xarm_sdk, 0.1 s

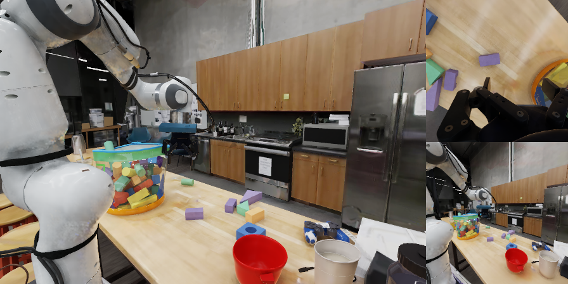R 454 70 232, -6 5 -100, -43 90 7, 88. Camera -175 -472 459, 84 51 -16, 51 -86 -3
arm.set_servo_cartesian([454.3, 70.2, 231.7, 175.9, -1.7, -154.2])
arm.set_gripper_position(850)

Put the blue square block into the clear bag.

arm.set_servo_cartesian([449.8, 34.2, 223.6, 177.5, -1.3, -159.2])
